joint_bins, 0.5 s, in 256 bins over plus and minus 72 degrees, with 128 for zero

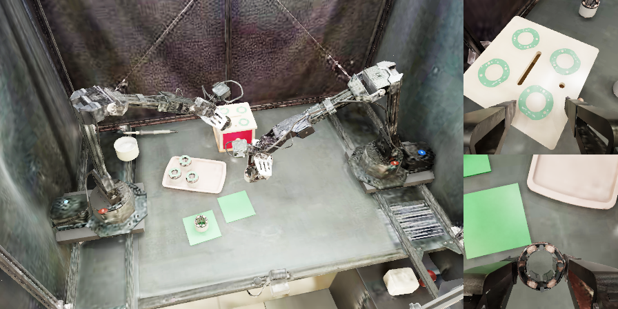R joints -2 15 17 -4 33 6, 26 5 77, 5 40 -92, 100 -9 2, 45. L joints 31 5 29 1 13 0, 245 56 134, 34 -59 -73, -87 -50 -1, 52. Camera -703 218 1040, 65 -13 -75, -20 -98 0

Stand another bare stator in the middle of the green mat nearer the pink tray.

135 143 110 132 131 121 151 128 130 128 125 126 130 255
